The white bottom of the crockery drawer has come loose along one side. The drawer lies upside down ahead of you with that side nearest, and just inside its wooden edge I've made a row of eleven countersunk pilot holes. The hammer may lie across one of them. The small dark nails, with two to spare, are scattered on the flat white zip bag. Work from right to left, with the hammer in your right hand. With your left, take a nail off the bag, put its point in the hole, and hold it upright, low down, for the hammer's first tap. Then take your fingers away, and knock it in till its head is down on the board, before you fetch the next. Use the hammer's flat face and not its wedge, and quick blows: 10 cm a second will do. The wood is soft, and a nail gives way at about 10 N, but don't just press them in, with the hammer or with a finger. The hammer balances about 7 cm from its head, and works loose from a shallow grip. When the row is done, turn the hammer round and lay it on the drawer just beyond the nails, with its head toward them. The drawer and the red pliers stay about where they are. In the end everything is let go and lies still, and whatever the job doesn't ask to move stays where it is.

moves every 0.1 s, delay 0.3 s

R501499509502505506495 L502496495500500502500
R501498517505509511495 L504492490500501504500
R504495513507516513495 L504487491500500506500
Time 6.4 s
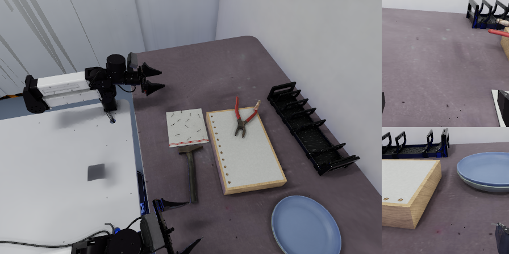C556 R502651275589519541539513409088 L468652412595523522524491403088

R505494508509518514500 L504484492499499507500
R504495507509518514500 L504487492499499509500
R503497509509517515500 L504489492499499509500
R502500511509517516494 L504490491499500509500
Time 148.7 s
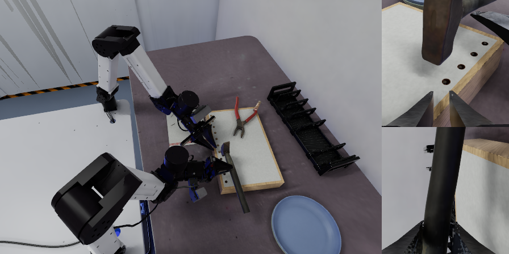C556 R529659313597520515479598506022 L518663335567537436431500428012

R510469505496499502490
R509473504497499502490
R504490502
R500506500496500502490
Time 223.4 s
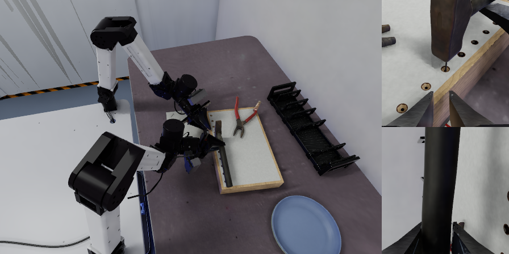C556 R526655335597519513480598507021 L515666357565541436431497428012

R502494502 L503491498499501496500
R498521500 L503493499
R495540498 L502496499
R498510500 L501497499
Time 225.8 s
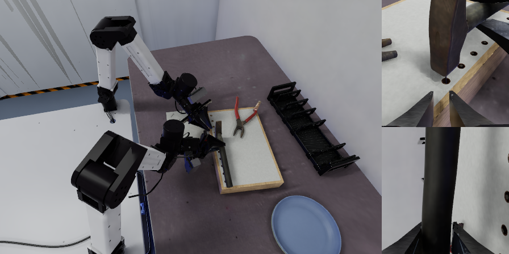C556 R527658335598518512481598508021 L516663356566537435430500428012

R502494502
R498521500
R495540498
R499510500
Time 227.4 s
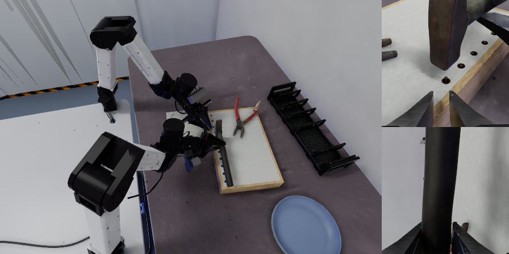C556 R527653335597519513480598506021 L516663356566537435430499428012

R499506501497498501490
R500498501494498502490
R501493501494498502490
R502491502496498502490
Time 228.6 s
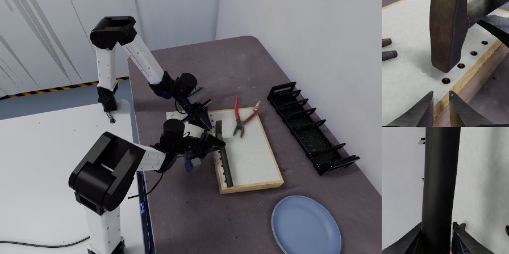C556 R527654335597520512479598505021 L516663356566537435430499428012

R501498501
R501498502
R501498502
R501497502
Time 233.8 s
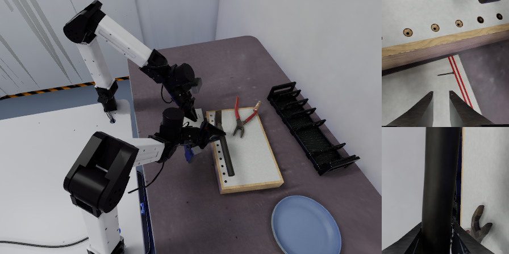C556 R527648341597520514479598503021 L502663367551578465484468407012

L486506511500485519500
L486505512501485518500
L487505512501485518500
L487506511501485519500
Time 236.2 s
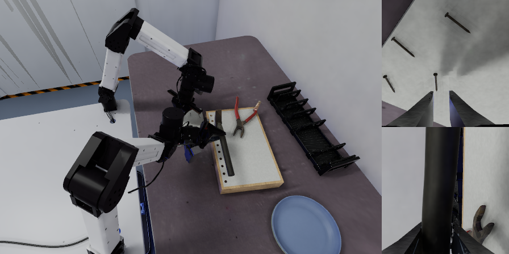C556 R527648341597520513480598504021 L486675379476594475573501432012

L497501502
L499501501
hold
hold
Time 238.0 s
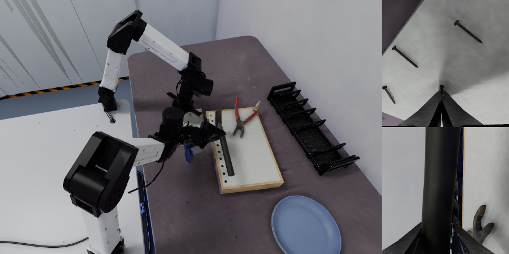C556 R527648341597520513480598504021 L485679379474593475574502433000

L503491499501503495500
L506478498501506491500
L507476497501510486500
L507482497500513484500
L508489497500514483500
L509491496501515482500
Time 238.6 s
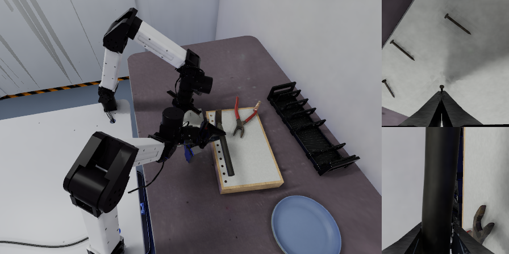C556 R527648341597520513480598504021 L486675378481595477571498430000

L510490495501515482500
L511490495500515481500
L512490495500515481500
L514490494500515481500
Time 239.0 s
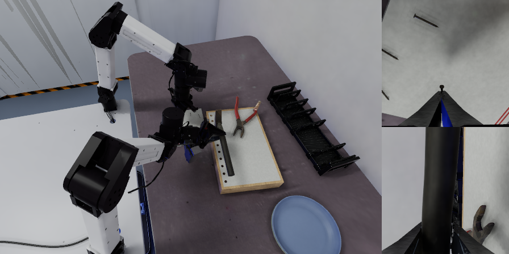C556 R527648341597520513480598504021 L489670377497598479557485419000

L515491493500515481500
L515491493501515480500
L515491492501515480500
L516490491500515480500
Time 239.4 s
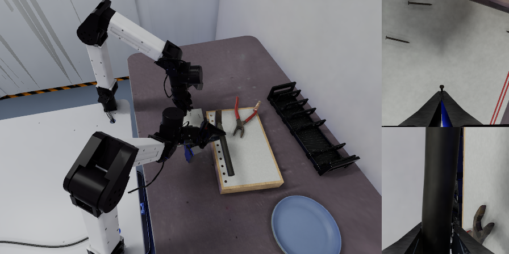C556 R527648341597520513480598504021 L493667375517596478535473410000

L516490491500515480500
L516490491500515480500
L516490489499516480500
L517490488499516480500
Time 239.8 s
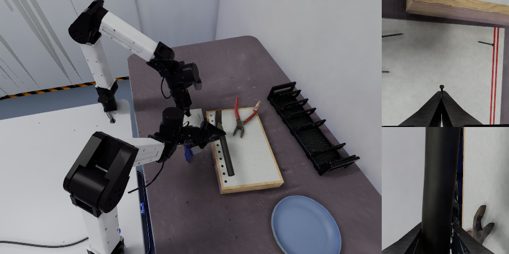C556 R527648341597520513480598504021 L496665374533591476516469406000

L517490489499516479500
L517490489500515479500
L516489489500515479500
L516489489499516479500
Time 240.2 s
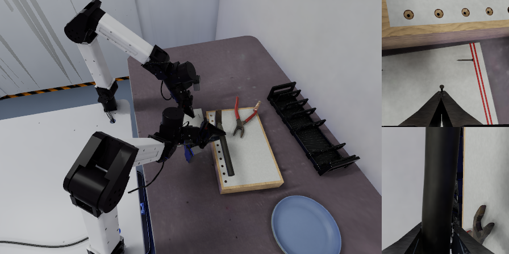C556 R527648341597520513480598504021 L501664371549581468490469406000

L516490489499516479500
L516491489499516478500
L515490488500516478500
L514490488500516478500
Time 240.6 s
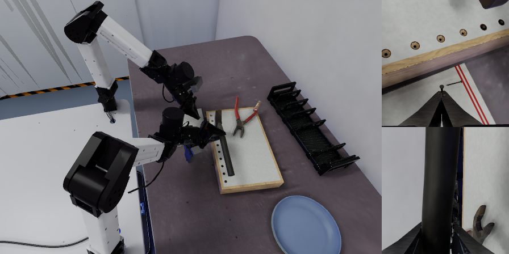C556 R527648341597520513480598504021 L505663368558571460470473408000

L513490489500516478500
L512491489500516479500
L512492488500516479500
L512493487500516478500
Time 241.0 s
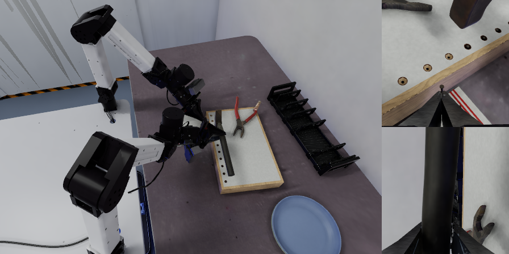C556 R527648341597520513480598504021 L510663365565557450450483415000

L511495487499511485500
L509494488499506491500
L509494488499504494500
L508494490499503495500
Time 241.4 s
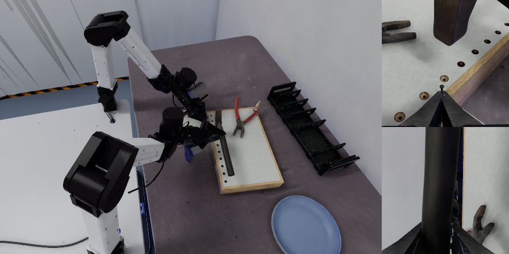C556 R527648341597520513480598504021 L515664362567542438433496426000

L506495491500503496500
L506495492500502497500
L507496492500502497500
L506497493500502497500
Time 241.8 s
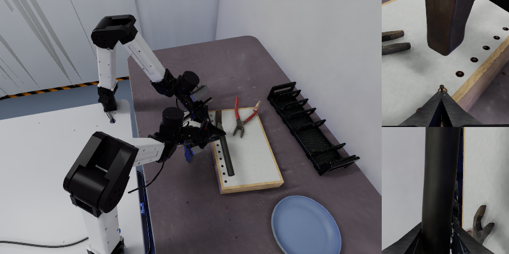C556 R527648341597520513480598504021 L517664359566540437432498427000

L504496495499502497500
L502494496499501497500
L502493497499501497500
L501493497499501497500
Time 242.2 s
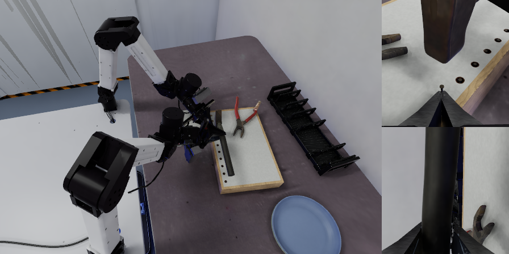C556 R527648341597520513480598504021 L519665357566540436431498428000

L501493497499501497500
L501494498
L500496498
L500497498
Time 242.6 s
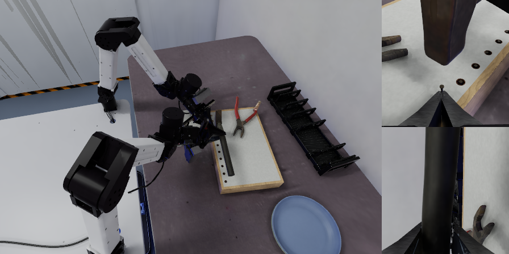C556 R527648341597520513480598504021 L520665357567539436431499428000

L499498499
hold
hold
hold
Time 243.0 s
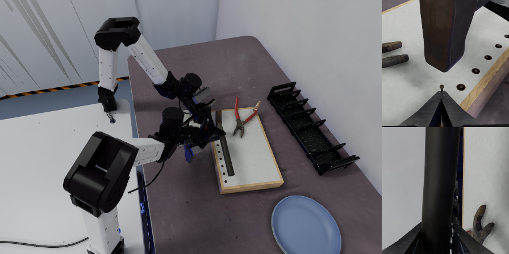C556 R527648341597520513480598504021 L520664357567537436431500428000

hold
L499503500
R500501500 L499506501
R500502500 L499508501
R500502500 L499509501
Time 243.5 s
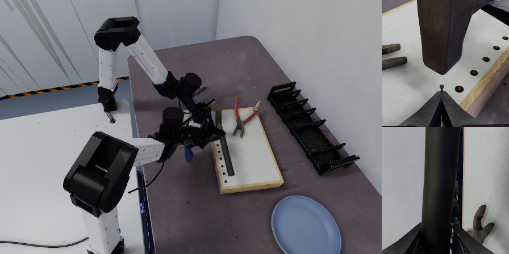C556 R527648341597520513480598504021 L520663356567537435430500428000

R500503500 L499508501
R500505500 L499507501
R500505500 L500506501
R500504500 L501507501
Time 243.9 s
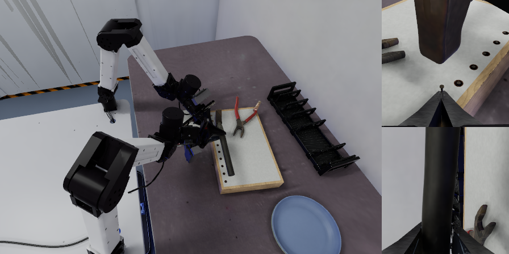C556 R527647341597519513480598505021 L519665356567537435430500428000

R500503500 L500506501
R500503499 L500505501
R500502499 L499505501
L499505501
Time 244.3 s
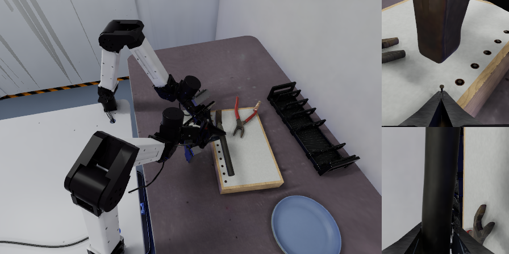C556 R527648341597519513480598505021 L520666356567535435430501428000

L499505501
L499505501
L499505501
L499505501
L499504501
L499503501
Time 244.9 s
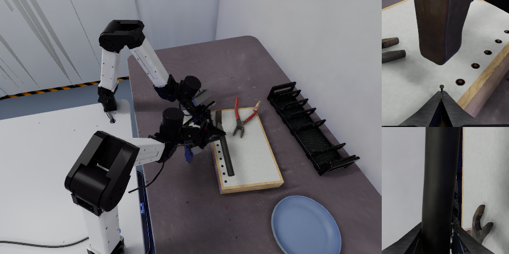C556 R527648341597519513480598504021 L520666356567536435430501428000

L499502501
L499502501
L499502501
L499502501
L499502501
hold
R500515501 L500502500
R500530501
R500539500
R500524500
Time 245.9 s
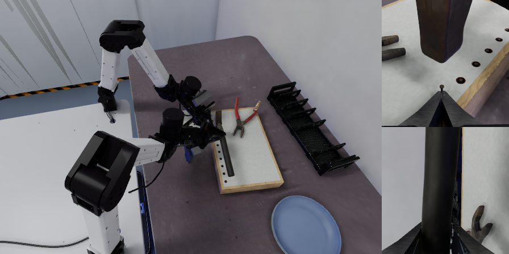C556 R527649341597519513480598505021 L520667356567536435430500428000

R498520499497499502490
R497504498494498503490
R496486499494498503490
R496468504497497502490
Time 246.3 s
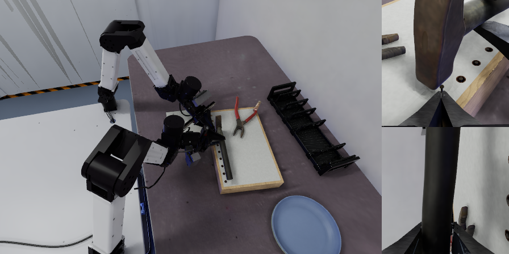C556 R528656341598516513483598511021 L520667356567537435430500428000

R496473507 L500499500500500500514
R495486508 L500498499500500500512
R495498505 L497494505501500500508
R498498502 L495490512
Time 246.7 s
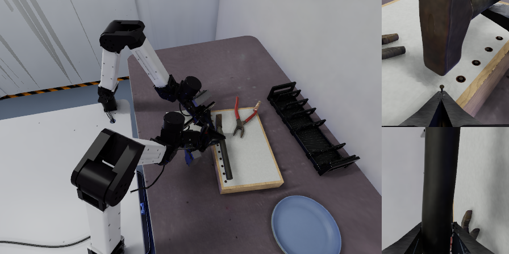C556 R527651341597519513480598505021 L520667356566537435430500429002

R502496502 L490488518
R504496503 L488485519500500497500
R501512501 L493485510499501496500
R497528499 L500486500499502494500
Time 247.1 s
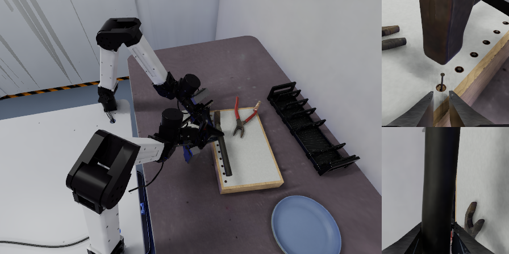C556 R526650342597521514479598503021 L517667359565540436431498428012

R494537497 L503488496499502494500
R498506500 L504488496499502494500
R501485502496499501490 L504488496499502494500
R503475503494499502490 L504487496499502494500
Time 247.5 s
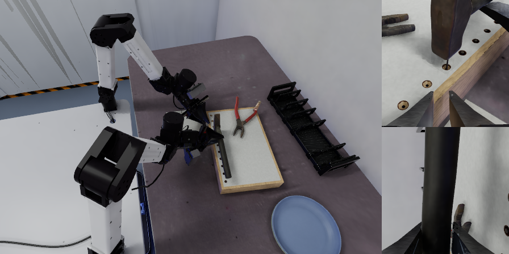C556 R526656342598518513481598509021 L514666364566541437432497427012

R501494501 L503490497500502495500
R497520499 L502493498500501497500
R494538497 L502496499
R497509500 L502497499
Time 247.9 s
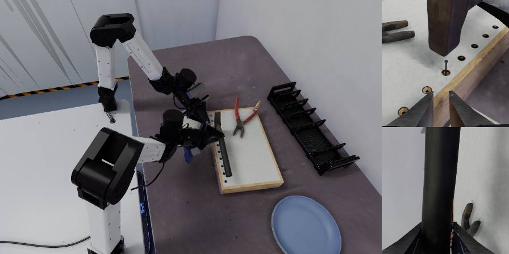C556 R526651342597519513480598505021 L514665364566539436431498428012

R500485502497498501490 L501498500
R502475503495498502490
R501494503
R497520500
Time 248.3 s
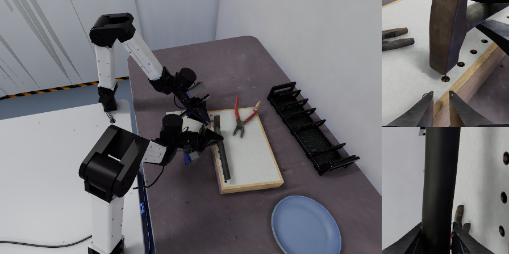C556 R526656342597519513480598505021 L515664363566538435430500428012

R494538497
R498509499
R501485502497499502490
R503475503495498502490
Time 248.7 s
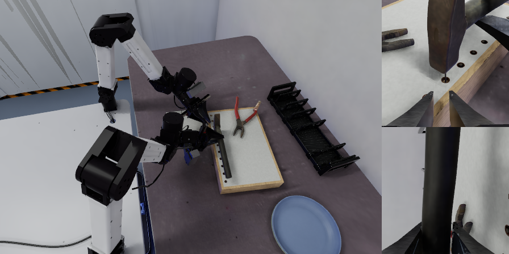C556 R526656342597518513481598506021 L515663363566537435430500428012

R501494502
R497520500
R494538498
R497509500
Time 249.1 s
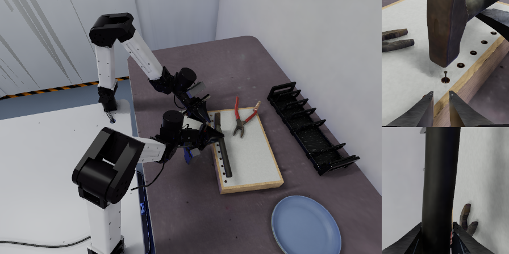C556 R526652342597519513480598505021 L515663363566537435430500428012

R500485502497499502490
R502474503495499502490
R501493502
R497520500
